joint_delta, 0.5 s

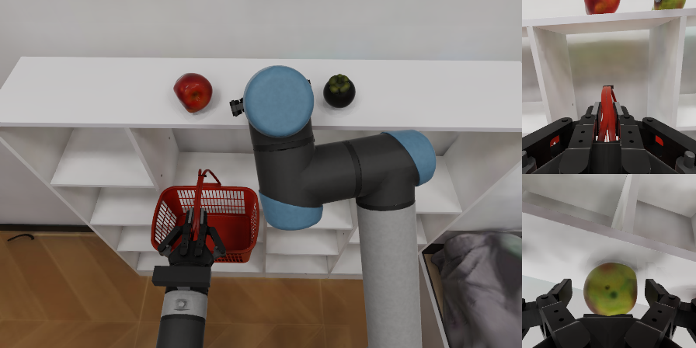R joints -167 -71 25 -90 -98 173, 612 -5 517, 73 2 -69, -20 96 -18, 79. L joints -249 -123 125 -175 -21 -4, 436 138 353, 100 1 -5, 1 -100 -6, 15. Camera 142 3 971, 55 1 -84, 1 -100 0

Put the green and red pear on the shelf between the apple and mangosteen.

R511466476560491508499 L673635433398328539485
